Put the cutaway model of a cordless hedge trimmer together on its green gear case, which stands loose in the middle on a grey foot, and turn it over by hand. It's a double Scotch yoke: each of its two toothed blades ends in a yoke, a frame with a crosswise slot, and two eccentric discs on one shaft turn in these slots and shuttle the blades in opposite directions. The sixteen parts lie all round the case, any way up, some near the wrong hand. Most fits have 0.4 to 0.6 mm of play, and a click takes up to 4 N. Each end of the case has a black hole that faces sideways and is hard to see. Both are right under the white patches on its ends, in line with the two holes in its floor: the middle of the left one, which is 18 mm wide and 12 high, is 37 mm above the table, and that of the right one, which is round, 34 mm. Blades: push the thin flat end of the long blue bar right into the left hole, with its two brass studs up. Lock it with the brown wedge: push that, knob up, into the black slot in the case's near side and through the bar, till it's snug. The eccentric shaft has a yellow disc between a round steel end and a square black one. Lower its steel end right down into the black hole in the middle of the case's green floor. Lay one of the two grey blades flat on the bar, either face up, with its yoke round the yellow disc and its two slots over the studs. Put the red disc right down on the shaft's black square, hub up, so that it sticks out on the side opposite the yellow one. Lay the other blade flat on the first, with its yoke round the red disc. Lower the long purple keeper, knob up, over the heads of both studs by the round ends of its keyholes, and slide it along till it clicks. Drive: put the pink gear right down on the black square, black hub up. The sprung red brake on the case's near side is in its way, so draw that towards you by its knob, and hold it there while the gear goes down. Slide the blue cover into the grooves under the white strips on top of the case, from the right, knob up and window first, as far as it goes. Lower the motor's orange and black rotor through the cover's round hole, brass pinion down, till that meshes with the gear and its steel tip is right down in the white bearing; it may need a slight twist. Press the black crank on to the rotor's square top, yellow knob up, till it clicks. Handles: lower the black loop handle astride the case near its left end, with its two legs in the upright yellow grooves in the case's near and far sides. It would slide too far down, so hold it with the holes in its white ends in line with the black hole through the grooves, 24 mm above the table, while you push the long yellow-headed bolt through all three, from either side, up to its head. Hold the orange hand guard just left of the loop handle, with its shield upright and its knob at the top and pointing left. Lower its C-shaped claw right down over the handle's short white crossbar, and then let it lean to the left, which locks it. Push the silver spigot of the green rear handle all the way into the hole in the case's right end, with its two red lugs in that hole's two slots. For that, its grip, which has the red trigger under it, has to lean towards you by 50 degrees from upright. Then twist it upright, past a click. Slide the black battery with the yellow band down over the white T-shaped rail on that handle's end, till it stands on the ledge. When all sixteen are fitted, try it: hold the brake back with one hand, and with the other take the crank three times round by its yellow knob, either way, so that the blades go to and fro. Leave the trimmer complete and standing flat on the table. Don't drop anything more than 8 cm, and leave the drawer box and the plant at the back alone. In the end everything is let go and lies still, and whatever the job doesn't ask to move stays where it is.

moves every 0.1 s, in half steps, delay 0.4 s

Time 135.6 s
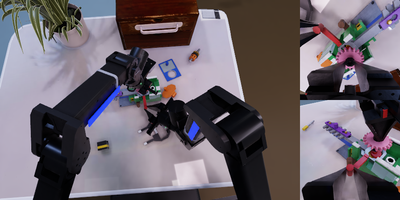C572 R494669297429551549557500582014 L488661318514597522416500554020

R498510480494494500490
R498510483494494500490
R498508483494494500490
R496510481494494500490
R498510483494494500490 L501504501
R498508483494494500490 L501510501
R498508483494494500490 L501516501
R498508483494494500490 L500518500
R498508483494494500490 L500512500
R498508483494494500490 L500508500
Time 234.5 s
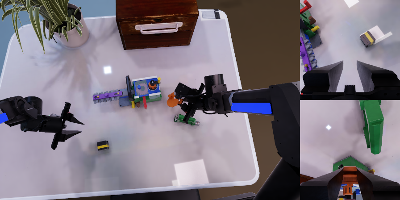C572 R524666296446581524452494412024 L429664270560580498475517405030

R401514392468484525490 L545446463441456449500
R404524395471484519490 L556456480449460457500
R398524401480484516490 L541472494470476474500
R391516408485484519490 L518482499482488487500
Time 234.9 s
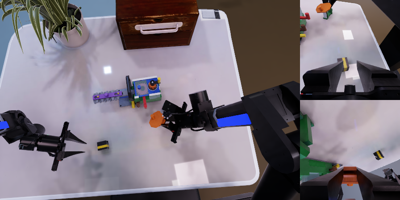C572 R505665274426567503466467412024 L436660252587549490501479402030

R376484438498482532490 L506488500492496494500
R364460463509480544490 L504490499492498497500
R369438475515480551490 L503490497492498497500
R382432468517478550490 L503490497492498497500
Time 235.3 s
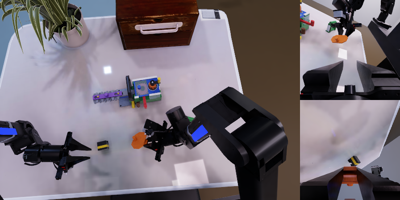C572 R487670254420558484480449416024 L443654248596528499512456411030

R431452480510486531490 L504490499494500497500
R473476492505494514490 L503494500
R499494501 L503496500
R501498501
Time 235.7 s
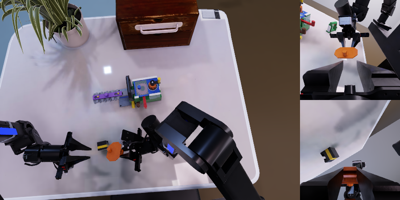C572 R464664245411538475504451413024 L443654248596527500513454412030

R501498501
R501498501
hold
hold
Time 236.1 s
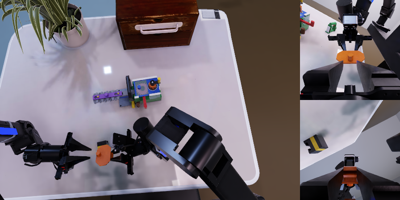C572 R458660243409531472512455412024 L444653248596526499512453413030

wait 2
L513504499
L523508501501498499500
L525510501
L514508503
L511508503
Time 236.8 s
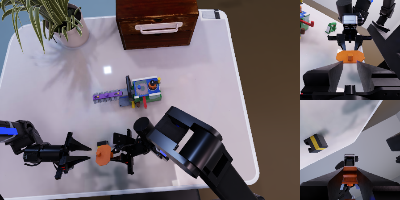C572 R458660243409530472512455412024 L444653248597526499512452413030

L511506503
L516506502
L514506503
L514508503
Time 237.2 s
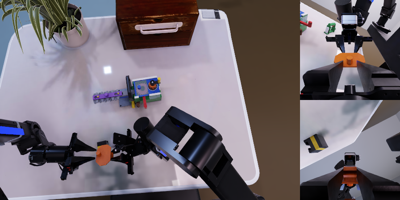C572 R458660243409530472512455412024 L448654248597525500512452413030

L511508503
L506506503
hold
hold
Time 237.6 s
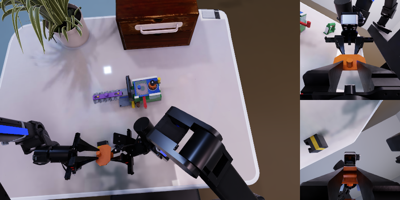C572 R458660243409530472512455412024 L451654248597525500512452413030

hold
L499502501500500500477
L499500501500500500477
L500500500500500500487
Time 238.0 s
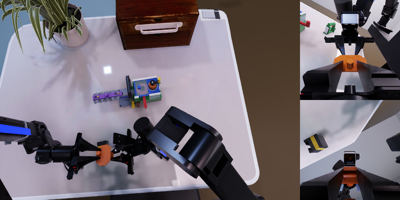C572 R458660243409530472512455412024 L452655248597525500512452413030

L500500500500500500494
L500500500500500500494
L500500500500500500494
hold
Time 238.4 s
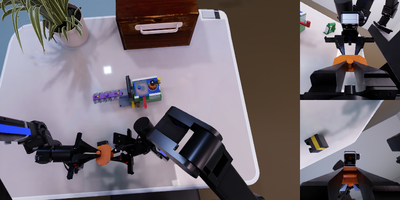C572 R458660243409530472512455411024 L452655248597526500512453413014

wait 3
R500498500500500500517
R500500500500500500517
R518494508500502500513
R535490517
R550480547502508496500 L498506510525516506490
R553474568500514492500 L498512518552532511490
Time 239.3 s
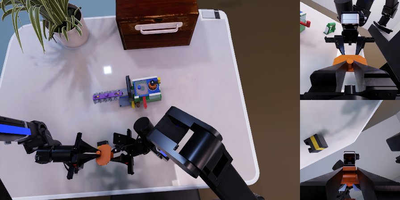C572 R458660243409530471513455412033 L452655248597526500512453413014

R552470602499524484500 L498514524572548515490
R547470620499532479500 L496514525577554515490
R554466630498538474500 L495512530580558512490
R563464628497540473500 L496512531580558512490
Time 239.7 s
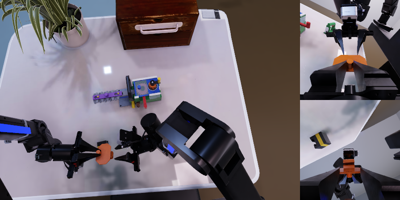C572 R465657248408530474510455411040 L452656249596528497509460409014

R577462617494540473500 L496508534579560511490
R584458610494538473500 L495508541579562511490
R594464606492540471500 L494506547578564509490
R599468605492542471500 L493504548578566509490
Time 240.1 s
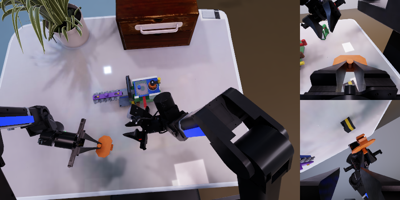C572 R473649270408539492488455412040 L451658256590540483479505402014

R601488608490546469500 L494502552576568508490
R601502611488548467500 L494502558576570508490
R607512608488552467500 L498502562575572506490
R613516605487552468500 L498504565573574508490
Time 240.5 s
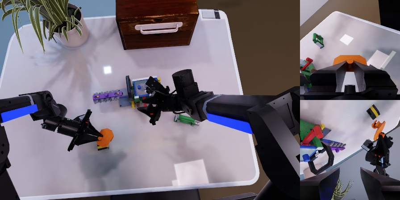C572 R488640292416552512461456419040 L450659264579556474445544429014

R613514594488550470500 L499504572573574508490
R614510583488548470500 L501502576572576509490
R572508547491532481500 L503498582569576509490
R533508518493516490500 L506494585568578511490
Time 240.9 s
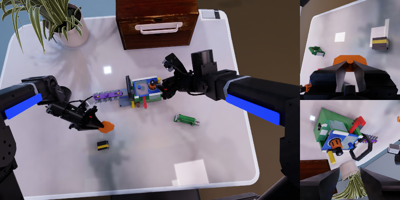C572 R508640315436569533429463439040 L450659276563573472423562488014

R507506502496506496500 L510492587566580512490
R504502504 L513488587565580513490
R504500504 L519480590563580517490
R504500504 L520474594562580519490
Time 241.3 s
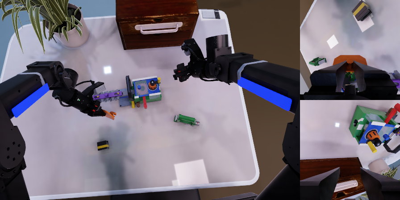C572 R522641326451577541416470456040 L451658288549585479426553541014

R503500503 L541480585552568517490
L559488571541556514490
L564504544524532508490
L564512527513514502490
